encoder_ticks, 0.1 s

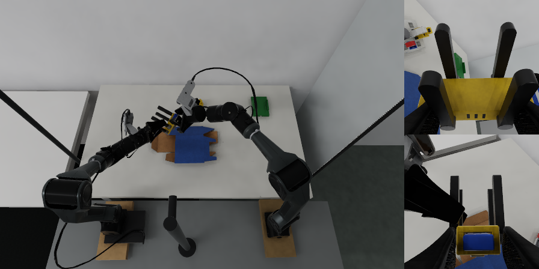R joints 31 100 -86 48 43 -63, 326 80 256, 27 74 -61, 93 -36 -2, 44. L joints -5 79 -25 57 -55 -106, 316 146 199, 66 -73 -17, -11 -32 94, 68. Camera -160 -27 1014, 48 1 -88, 3 -100 0
2399,3188,1067,2594,2537,1334,44,1993,2952,1762,2692,1422,847,68

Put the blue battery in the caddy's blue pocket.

2398,3187,1065,2598,2539,1326,44,1993,2952,1762,2692,1422,847,40
